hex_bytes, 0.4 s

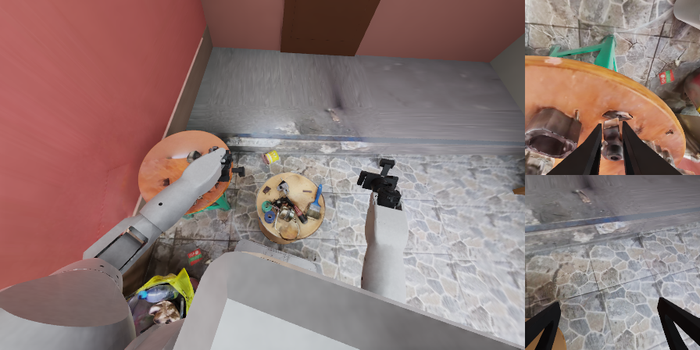R 494 718 316, 33 63 70, 94 -15 -31, 89. L -202 808 339, -19 98 -2, 5 -1 -100, 19. Base. Head 18 66. Camera 940, 0 91 41, 100 0 0

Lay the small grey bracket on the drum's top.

80080080080080080001CD8284D70F8BA845B9FFFF800800800800800
